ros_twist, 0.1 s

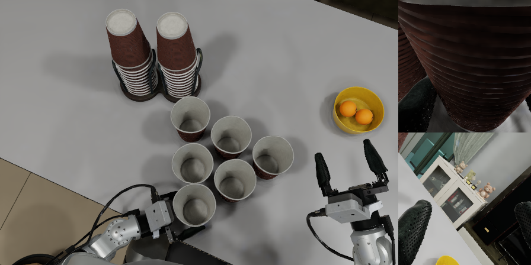R 351 -167 279, 77 61 19, 34 -65 68, 77. L 196 48 38, 65 -74 -18, -75 -66 0, 71. Camera 67 -16 961, 31 13 -94, 38 -92 0

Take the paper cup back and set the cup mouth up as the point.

right_twist: {linear: {x: 0.000, y: 0.000, z: 0.000}, angular: {x: 0.00, y: 0.00, z: 0.00}}
right_gripper: {position: 0.078}
left_twist: {linear: {x: -0.046, y: 0.042, z: 0.001}, angular: {x: 0.00, y: 0.04, z: 0.02}}
left_gripper: {position: 0.078}
